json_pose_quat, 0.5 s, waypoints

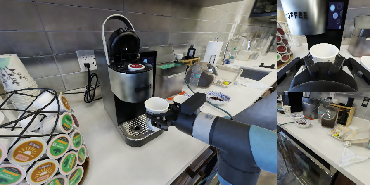R 591 369 138, 97 13 -21, 14 -99 0, 79. Camera 343 615 397, 73 -49 -47, -56 -83 0
{"arm": {"position": [0.591, 0.369, 0.138], "rotation": [0.042, -0.777, -0.053, -0.626], "gripper": 0.079}}

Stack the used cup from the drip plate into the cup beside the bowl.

{"arm": {"position": [0.575, 0.341, 0.145], "rotation": [0.041, -0.777, -0.053, -0.627]}}
